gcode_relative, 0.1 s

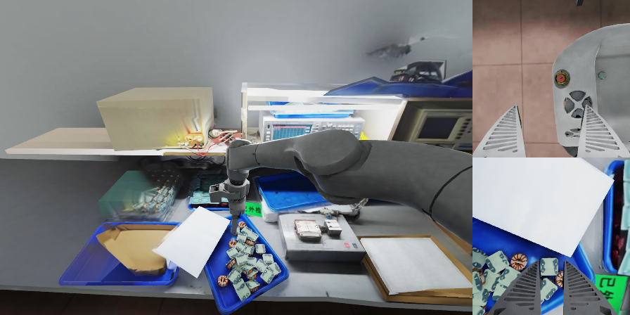R 592 36 44, 6 5 -100, 100 3 6, 43. L 88 273 -229, 10 5 -99, -7 -100 -6, 119. Base. Camera 47 25 675, 87 0 -50, 0 -100 0

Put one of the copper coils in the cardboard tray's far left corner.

T1 G91 G1 X-0.2 Y0.2 Z-4.1 A0.0 B0.0 C0.0 S44.3
T2 G91 G1 X0.0 Y0.0 Z0.0 A0.0 B0.0 C0.0 S118.9
